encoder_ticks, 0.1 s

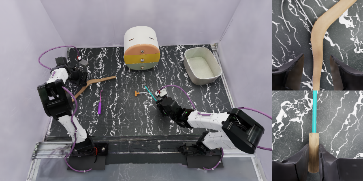R joints 50 74 22 13 18 8, 238 -98 43, 72 36 -60, 51 -86 10, 17. L joints 19 109 76 -34 26 45, 409 393 61, 48 -30 -83, -52 -85 1, 48. Camera -178 25 951, 50 2 -86, 0 -100 -3
2613,2892,2303,2195,2257,2141,17,2264,3284,2918,1656,2339,2559,48

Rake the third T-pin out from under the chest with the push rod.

2706,2895,2363,2055,2471,2396,0,2264,3284,2918,1656,2339,2559,49
